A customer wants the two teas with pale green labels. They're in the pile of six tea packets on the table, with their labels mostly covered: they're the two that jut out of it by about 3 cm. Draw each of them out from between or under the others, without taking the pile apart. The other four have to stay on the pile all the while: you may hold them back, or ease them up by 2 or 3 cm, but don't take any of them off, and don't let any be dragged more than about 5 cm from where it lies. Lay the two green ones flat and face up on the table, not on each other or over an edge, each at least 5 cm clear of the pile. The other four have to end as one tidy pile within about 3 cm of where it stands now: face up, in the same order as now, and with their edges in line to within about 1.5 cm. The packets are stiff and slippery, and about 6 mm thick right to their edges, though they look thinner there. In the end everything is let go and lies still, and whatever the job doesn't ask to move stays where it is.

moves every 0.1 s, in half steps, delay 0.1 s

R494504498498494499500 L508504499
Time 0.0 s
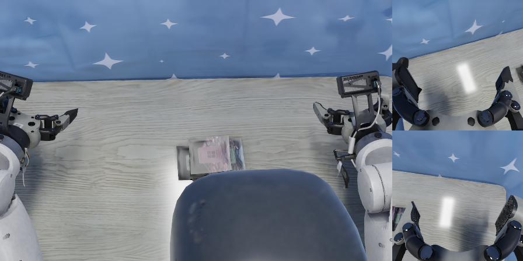C574 R571775345486555582598499518121e584770221 L427773343526557578596493473121e440766225

R488510496496490499500 L514510498500502500500
R475522490491478498500 L534522496497506500500
R464530487490468497500 L548532494497508500500
R452542480485456493500 L573546491497510500500
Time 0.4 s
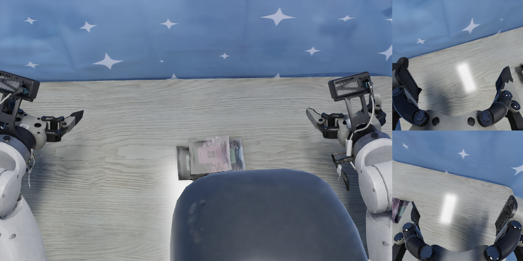C574 R565778343473559576594500533121e588769223 L432776342528558577595493470121e443766223

R440550476480446490500 L586556489496510502500
R433554475480440487500 L598562486496514502500
R432556477481438485500 L601562485496514502500e523498467
R430558475484436482500e550476572 L604568485494514501500
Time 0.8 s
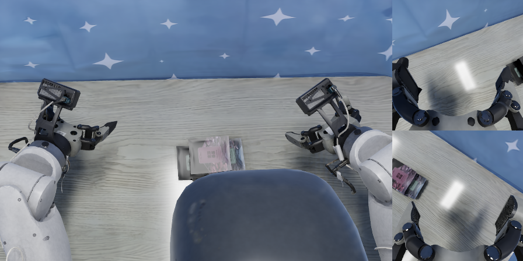C574 R550790337451571551573501569121e595767232 L449787341532559574593495463121e449766218

R430558475485436480500e548470581 L604568485496514502500
R433560475487434477500 L601566485496514502500
R432558477490434477500 L602566484493514502500
R431554478492438478500e499470591 L598564486493514502500
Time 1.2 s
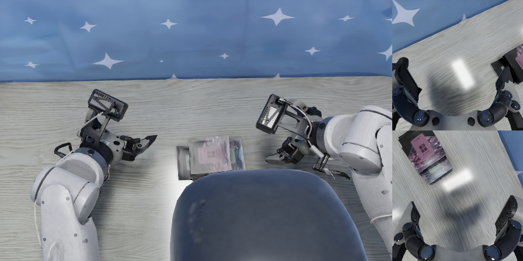C574 R536802330445582518533501594121e600762247 L469800338537562569589496455121e453766215

R429550480495440478500e491466592 L597560487496514502500
R448542485498450480500 L578550488497510500500
R456534488500460484500 L566542488497508500500
R468522492500474490500e491478544 L542528492
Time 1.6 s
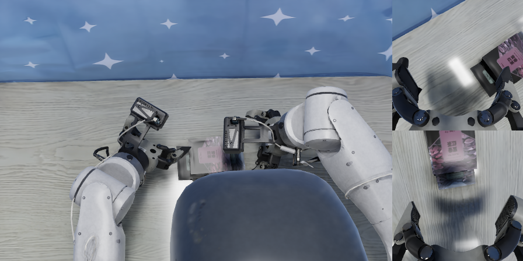C574 R524811326454589497498502600121e597757261 L484810336541564565586496449121e456766214

R477512494499484494500e506474538 L529518495497504500500
R497506500501492496500 L512508497
R503502502 L506504499
hold
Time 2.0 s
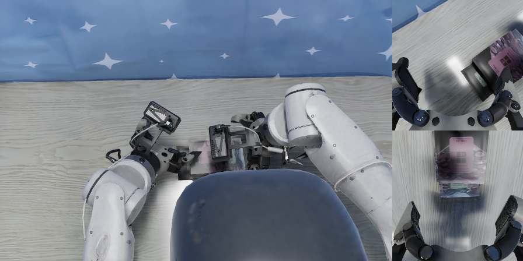C574 R521812325456590494491502600121e596755266 L488812335542565563585496448121e456766215

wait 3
R502506501500500497500 L499506502
R502512501 L496512502
R500522500501498493489 L493522502
R498530499500498490489e505480522 L490528503
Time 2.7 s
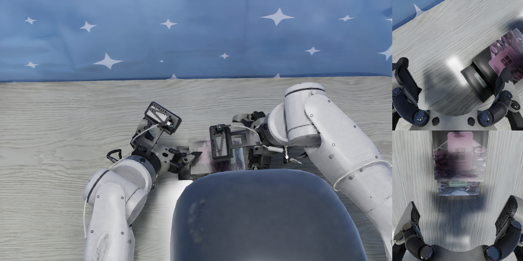C574 R522815326459591494490502600118e596754267 L488815336543564563585496447121e456766215

R497534498500498490482e509476527 L492526501
R508534503503498487488 L494522501
R506532502501500488492 L496518499
R496526499501500493500 L495516496
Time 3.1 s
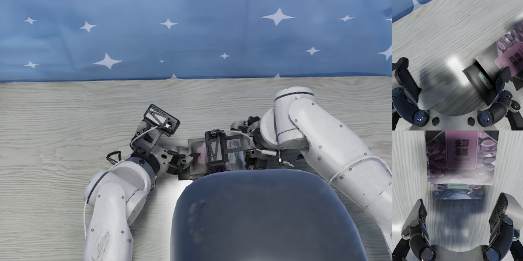C574 R523822326466594494490502599100e596751270 L487819336543564564585496447121e455766215

R496516499e505480519 L495514493
R496506499e513474523 L493516492
R509502505 L493514492
R505500504 L493514492
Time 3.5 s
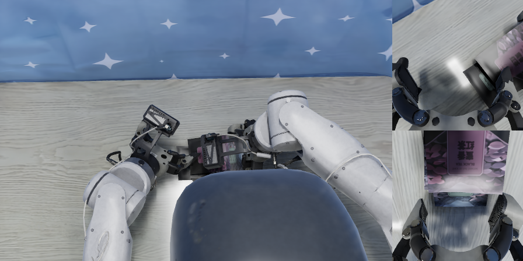C574 R522824326467594495489502599100e596749272 L487819336543563564585496447121e455766215

L493514492
L495514491
L495514491
L493514492
L493514492
L493514492
R500500500501500498469 L495514491
R500500500501500498469 L495514491
